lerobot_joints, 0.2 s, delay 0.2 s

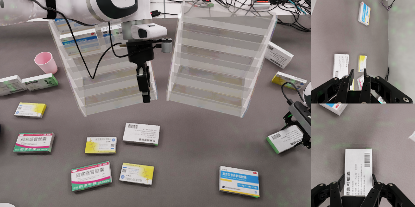R joints -35 5 42 -167 39 163 -142, 291 -466 18, -10 24 -96, 93 37 -1, 67. L joints -20 35 -26 -87 -16 94 47, 348 51 221, -64 -8 -76, -77 1 64, 28. Camera -23 2 799, 52 3 -86, 0 -100 -4
{"right_j1.pos": -35.0, "right_j2.pos": 5.5, "right_j3.pos": 42.0, "right_j4.pos": -166.6, "right_j5.pos": 39.2, "right_j6.pos": 163.0, "right_j7.pos": -142.2, "right_grip.pos": 76, "left_j1.pos": -19.8, "left_j2.pos": 34.6, "left_j3.pos": -26.5, "left_j4.pos": -87.3, "left_j5.pos": -16.3, "left_j6.pos": 93.6, "left_j7.pos": 47.5, "left_grip.pos": 32}

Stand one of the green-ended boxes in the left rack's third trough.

{"right_j1.pos": -35.0, "right_j2.pos": 5.1, "right_j3.pos": 42.1, "right_j4.pos": -166.7, "right_j5.pos": 39.4, "right_j6.pos": 162.7, "right_j7.pos": -142.2, "right_grip.pos": 83, "left_j1.pos": -19.8, "left_j2.pos": 34.6, "left_j3.pos": -26.5, "left_j4.pos": -87.3, "left_j5.pos": -16.3, "left_j6.pos": 93.6, "left_j7.pos": 47.5, "left_grip.pos": 32}
